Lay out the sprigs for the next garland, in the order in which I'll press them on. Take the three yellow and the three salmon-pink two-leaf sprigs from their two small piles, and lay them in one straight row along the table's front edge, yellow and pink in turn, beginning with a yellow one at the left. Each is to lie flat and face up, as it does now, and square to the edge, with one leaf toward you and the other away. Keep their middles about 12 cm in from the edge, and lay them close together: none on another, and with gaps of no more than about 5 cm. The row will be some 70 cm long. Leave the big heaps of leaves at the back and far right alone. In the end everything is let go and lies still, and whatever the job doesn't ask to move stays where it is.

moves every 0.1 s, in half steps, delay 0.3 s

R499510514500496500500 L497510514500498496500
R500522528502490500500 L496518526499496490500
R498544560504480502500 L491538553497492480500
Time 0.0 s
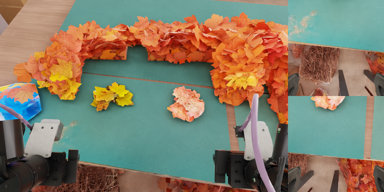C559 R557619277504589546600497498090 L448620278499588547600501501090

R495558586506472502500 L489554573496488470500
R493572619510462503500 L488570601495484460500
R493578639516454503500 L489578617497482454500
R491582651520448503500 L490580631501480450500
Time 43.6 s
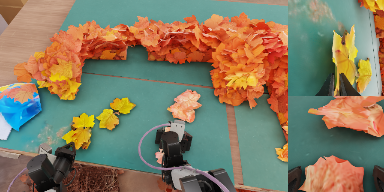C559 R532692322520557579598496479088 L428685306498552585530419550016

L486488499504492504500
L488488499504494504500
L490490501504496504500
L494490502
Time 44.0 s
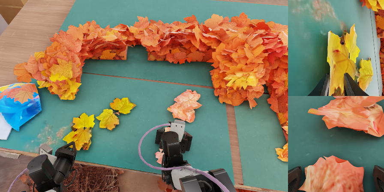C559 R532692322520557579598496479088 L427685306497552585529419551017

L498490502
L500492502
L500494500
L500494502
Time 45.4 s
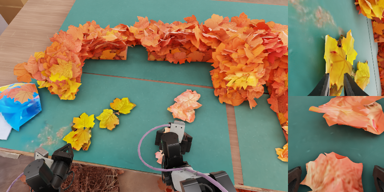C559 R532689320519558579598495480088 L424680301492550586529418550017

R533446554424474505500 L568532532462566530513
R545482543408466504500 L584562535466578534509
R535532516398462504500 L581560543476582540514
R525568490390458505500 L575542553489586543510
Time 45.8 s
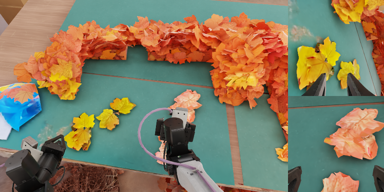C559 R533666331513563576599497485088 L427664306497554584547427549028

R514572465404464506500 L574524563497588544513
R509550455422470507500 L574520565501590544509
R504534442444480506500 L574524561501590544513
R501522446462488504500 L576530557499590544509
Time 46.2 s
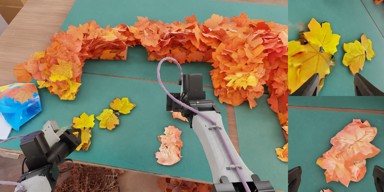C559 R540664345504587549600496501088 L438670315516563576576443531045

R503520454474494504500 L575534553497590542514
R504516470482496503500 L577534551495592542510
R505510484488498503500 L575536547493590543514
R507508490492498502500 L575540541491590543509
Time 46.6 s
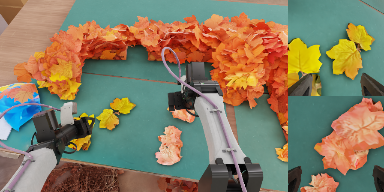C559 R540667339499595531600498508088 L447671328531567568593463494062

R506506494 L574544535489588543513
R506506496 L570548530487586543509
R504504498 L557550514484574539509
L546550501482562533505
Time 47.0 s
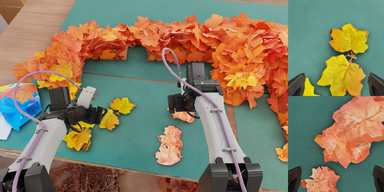C559 R540668338498596528600499509088 L457671341540573555588486454079

L531550482479546523500
L521546477481534515500
L512542471483522509500
L510538473484514505500
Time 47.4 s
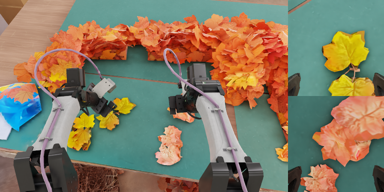C559 R540668337498596526600500510088 L464672349541580543571502429087

L511534477486508501500
L513532483486506499500
L513530485488506499500
L513530485488506499500
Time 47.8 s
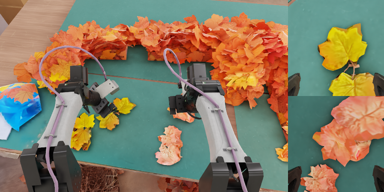C559 R540668337498596526600500510088 L464674347540583538566503425087

L511528487490504499500
L509518489492504499500
L504506496
hold
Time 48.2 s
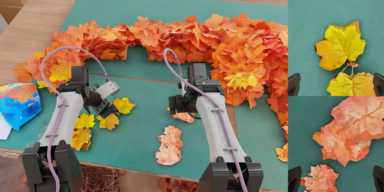C559 R540668337498596526600500510088 L465677346541585534564500423087

L500494502
hold
hold
hold
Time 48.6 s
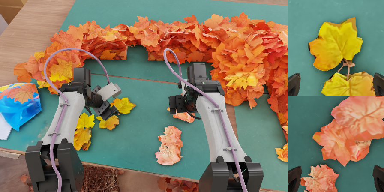C559 R540668337498596526600500510088 L466678345541585532563499423087

L496476498
L492454495
L492420493500498498500
L493394488500496498500
L485410481490468495500
L478442471479442491500
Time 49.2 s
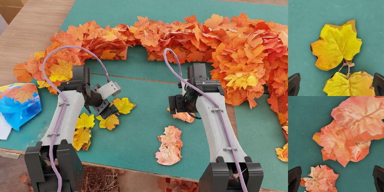C559 R540668337498596527600500510088 L466673346541585533563499422087

L472478462469420488500
L466488466469408490500
L463488478475402492500
L461488490480398493500
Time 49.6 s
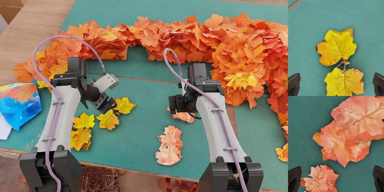C559 R540668337498596527600500510088 L465665343539586532575491434087

L463490492482398495500
L463492492482396495500
L463494490480396495500
L465494488480396497500
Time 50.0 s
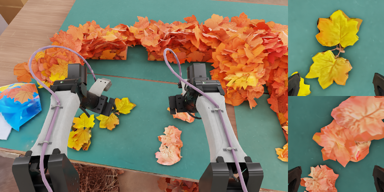C559 R540668337498596527600500510088 L460669339526591531596479482087

L467494488482402497500
L469498484482408497500
L475496484486434499500
L481494485492456502500
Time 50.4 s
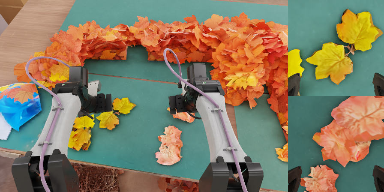C559 R540668337498596527600500510088 L456671338515594530593477528087

L487492489496474504500
L489492491498484506500
L491492491498490506500
L491492491498492506500
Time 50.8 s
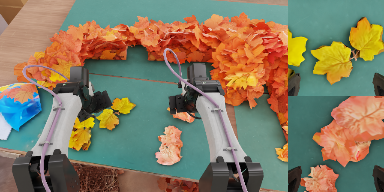C559 R540668337498596527600500510088 L455672337511595528586476546087

L494488492500494504500
L494486496
L496484498
L498484502
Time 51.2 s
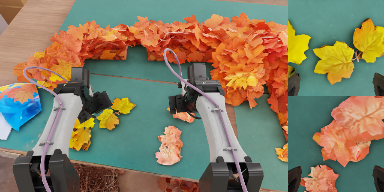C559 R540668337498596527600500510088 L454673336508596527584478550087

L500492500
hold
hold
hold
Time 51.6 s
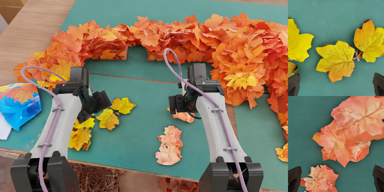C559 R540668337498596527600500510088 L454671336507596529584479550087

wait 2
R500522502504500498500 L500520506502502502500
R500544502508498498500 L501540512506502504500
R500566500512498497500 L501556520510502507500
R500566506516496497500 L502560532517500509500
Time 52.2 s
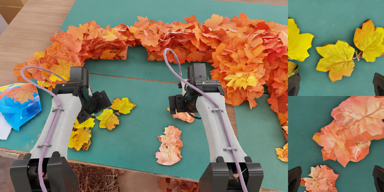C559 R540669338498596527600500510088 L454671336507596528584479551087

R501542520522496497500 L503548540519500509500
R500524530522496497500 L501542542518500507500
R500514530520498497500 L501538540514500505500
R500516526514498499500 L500546532510500503500
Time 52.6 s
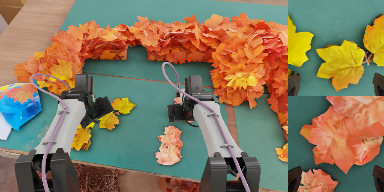C559 R540683334498596526600499510088 L454681335505596529585480549087

R499522516508498498500 L502548524
R497528508 L501556516
R498532500 L501558510
R498534494 L501556508
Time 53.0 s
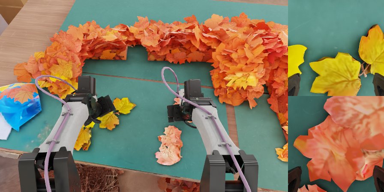C559 R541685339498594535599498510088 L455682340503593537585478547087

R497534490 L500550506
R497534490494498498500 L500544506
R497534488494496498500 L500540504
R497534488494496498500 L500538502
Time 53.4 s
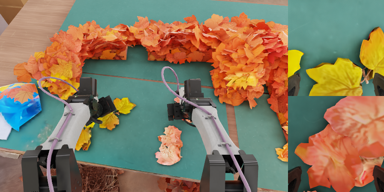C559 R541684340499593537599498510088 L455685341503593537585478547087

R497532488494498498500 L500538502
R498522492 L500538502
R498510496 L500534500
L500520500
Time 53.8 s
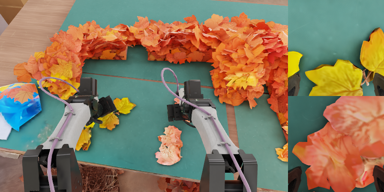C559 R541687339499593536599497510088 L455685341503593538585478547087

R498496502 L500504502
hold
hold
hold
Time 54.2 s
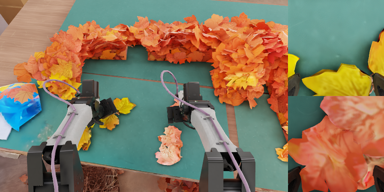C559 R541689339499594535599497510088 L455690341503593536585479548087

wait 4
R498496502
R496494504
R496494504500500500495 L500500500498500498495
R496494504500500500495 L500500500498500498495
R496494506500500500493 L500500500498500498493
R496494506500500502493 L500500500498500500493
R496494506500500502493 L500502498498500500493
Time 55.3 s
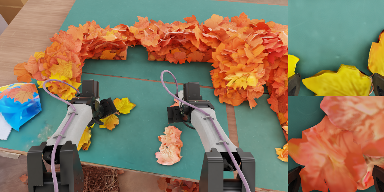C559 R541689339499594535599497510084 L455690341503593536585479548083

R496500502500500502493 L500500498498500500493
R498504498498500500493 L500502498498500500495
R498506498498500500493 L500502498498500500506
R498506498498500500493
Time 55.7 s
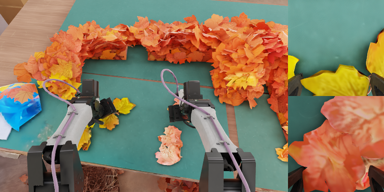C559 R541687340499593536599497510075 L455689342503593536585479548080

R498502500500500500493 L500504496500500500506
R496498502500500500493 L500504496
R498496502502500500493 L500504496
R498496502502500500493 L500504494498500500506
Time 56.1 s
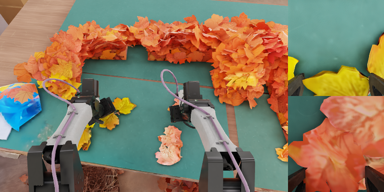C559 R541689339499594534599497510065 L455689342503593536585478548076

R498498500500500500493 L500506494
R498498500500500500493 L500506494
R498498500500500500495 L500504496498500500506
R498498500500500500495 L500504496
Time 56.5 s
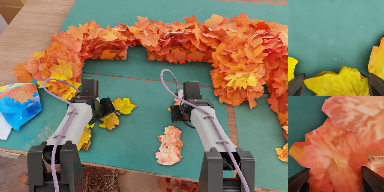C559 R541688339499594535599497510058 L455689342503593537585478548072

R500498500500500500506 L500504496
L500500498500500500506
hold
hold
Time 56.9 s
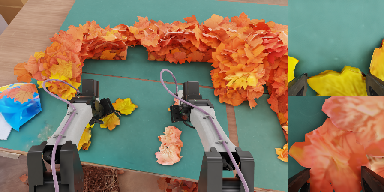C559 R540688339499594535599497511058 L455689342503593536585478549069

hold
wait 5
R500480502 L500482498
R502462502 L500462498
R500452502 L500452498
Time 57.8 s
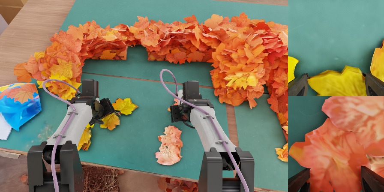C559 R540688339499594534599497511058 L455690342503593536585478549068

R500452498 L500442498
R502464494 L500442504
R502472494 L499444512506500502500
R502474496 L499444520510500501500
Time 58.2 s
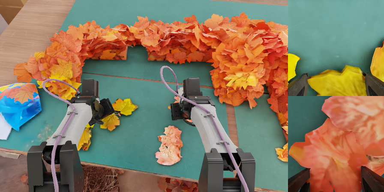C559 R540684340499594534599497511058 L455689340503594533585480549067

R500474500 L500444526514500501500
R500474502506500502500 L500444528516500501500
R500474504506500502500 L500444530516500501500
R500476504 L500446530516500501500
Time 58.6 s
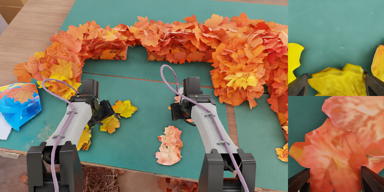C559 R540684339499595532599497511058 L455689338503596529585482550067

R502488502 L500450526514500501500
L499466518510500501500
R502508498 L501486508
R500508498 L502504502
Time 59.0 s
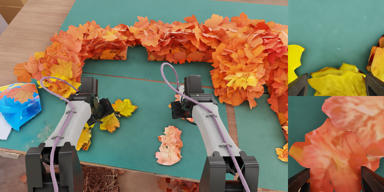C559 R540680340499594535599497511058 L455683341503594534585480549067

R500508498 L502510498
R500508498 L500510498
R500508498 L500510498
R500508498 L500510498
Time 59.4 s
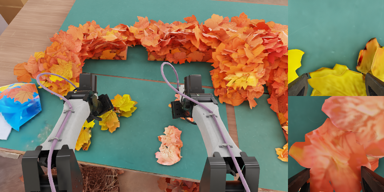C559 R540680340499594535599497511058 L455681342503593536585479549067

R500506498 L498510498
R500506498 L500510498
L500510498
L500510498
L500510498
L500510498
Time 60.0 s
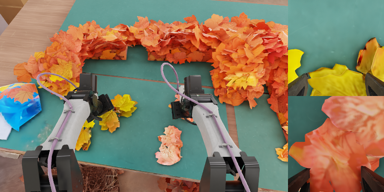C559 R540681339499594535599497511058 L455681342503593536585479549067

L500510498
L500510496
R511500487500496500500 L511506479498494498500
R524498474500492500500 L524502464496486498500
R547494449500484500500 L546488435494474498500
R568476440506478500500 L563450426500464500500
R590466426510470499500 L577422413506452502500
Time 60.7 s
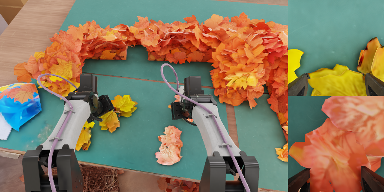C559 R540683337498594533599498512058 L456686338502595532584481551067

R597464420512462501500 L580420405506442502500
R597470414510456501500 L574434401502438500500
R592476408510452501500 L566448398498436500500
R588480404508450501500 L550474405496440500500
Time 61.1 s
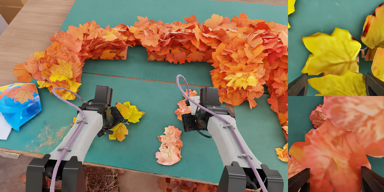C559 R554681324494595532598499520058 L469682323496596528575484564067

R584482399506448502500 L538492407494444502500
R582482395504446502500 L516522437496456502500
R579486387502446504500 L500542462498468502500
R571490385500446506500 L491544485502478502500
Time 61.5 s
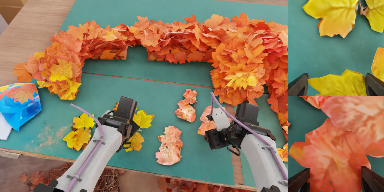C559 R573679309488593534593499536058 L482678309490596525558485580067

R563492388500448506500 L488540501504486502500
R544504405500452506500 L492536506504492502500
R535516424501458508500 L492536504502494502500
R513540453501466508500 L492524501
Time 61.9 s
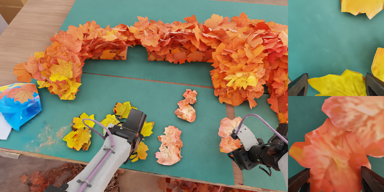C559 R590677292482593533585498552058 L483685304487596523549486586067

R498564474499476508500 L492512499
R485570487499484510500 L492504499
R481568491499490510500 L492504497
R486554495499494508500 L492504493
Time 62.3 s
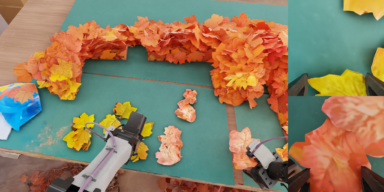C559 R598681284479592532577496563058 L483689305487596524548485586067

R488546497499494508500 L492504493
R488532497499496508532 L492504493496498502522
R486526495497496508532 L492504493496498502522
R481518491497496510519 L494504492496498502513
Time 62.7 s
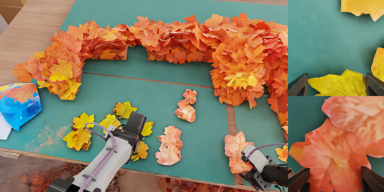C559 R597688283477592531575496566058 L483689305487596525548484586067

R481518491495498510500 L494504492
R481518489495498510500 L496504494
R479518489495498512500 L498502496
R483514487495498510500
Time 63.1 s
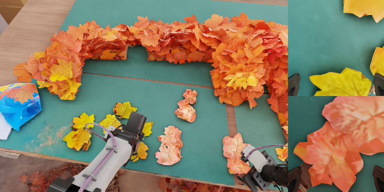C559 R598689284478592532575495566088 L483689304486596524547485587088

R485508489495498508500
R490502493496498504500
R494500496
hold
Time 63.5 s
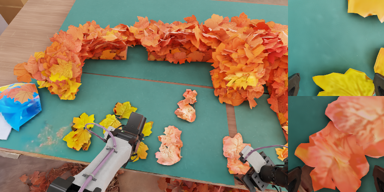C559 R596691283475592531574498567088 L482689304485596523547486587088

hold
hold
hold
hold
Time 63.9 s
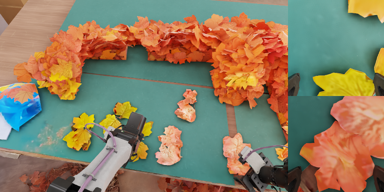C559 R595691282473592529574500567088 L482689304485596523547486587088

R510482503 L502478504
R516464505 L506456504
R518432505 L506420506
R518410503 L508388507
R492400525502512500500 L490382531502526500500
